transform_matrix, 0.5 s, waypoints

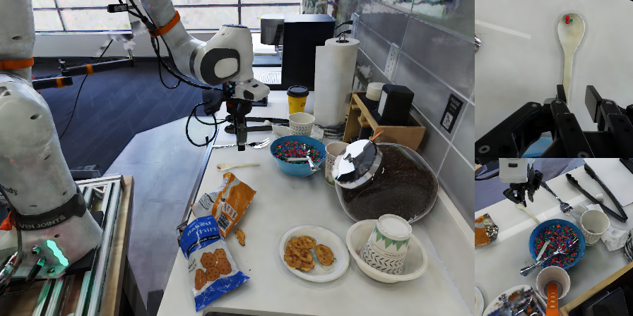R 451 238 84, 0 -1 -100, 9 100 -1, 28. Camera 295 -525 557, 15 82 -56, 98 -21 -4
matrix: -0.996 0.093 0.002 0.451 0.093 0.996 -0.006 0.238 -0.002 -0.005 -1.000 0.084; gripper: 0.028

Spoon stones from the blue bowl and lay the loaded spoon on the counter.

done
